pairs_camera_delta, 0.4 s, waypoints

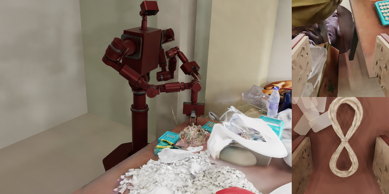R 325 177 1994, 1 94 34, -98 -6 17, 36. L 388 -139 2141, 53 79 -30, -73 24 -64, 37. Base. Head -34 57. Camera 863, 0 -94 -34

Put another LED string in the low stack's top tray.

R: position x=+1 y=+2 z=+0 rotation rx=+0.5 ry=-0.1 rz=+0.2 grip=+1 | L: position x=+0 y=+0 z=+0 rotation rx=+0.0 ry=+0.1 rz=+0.0 grip=-1 | head pan=+0.1 tilt=+0.0
